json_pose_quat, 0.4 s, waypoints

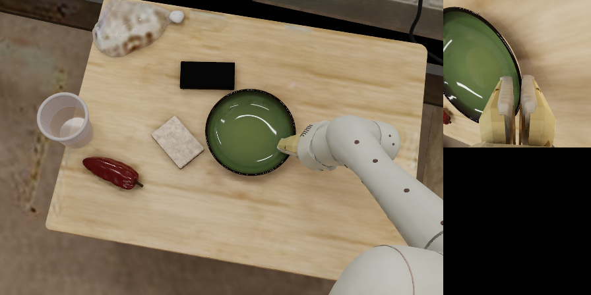R 587 -122 35, 12 44 -89, -23 -86 -45, 17. Camera 237 -45 1233, 26 5 -96, 19 -98 0
{"arm": {"position": [0.587, -0.122, 0.035], "rotation": [0.231, -0.964, 0.128, -0.031], "gripper": 0.017}}

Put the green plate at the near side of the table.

{"arm": {"position": [0.585, -0.122, 0.045], "rotation": [0.229, -0.964, 0.130, -0.030], "gripper": 0.000}}
